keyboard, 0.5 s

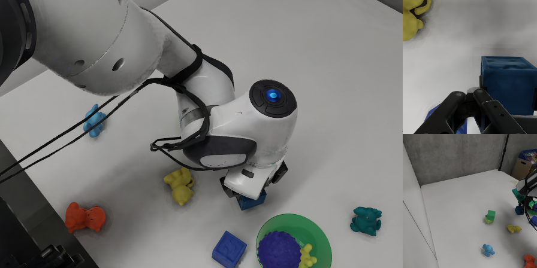R 106 755 332, 1 100 2, 95 -1 32, 48. Camera 831, 0 84 54, 100 0 0

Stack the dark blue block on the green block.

> a34 r31 w60 e6 x40
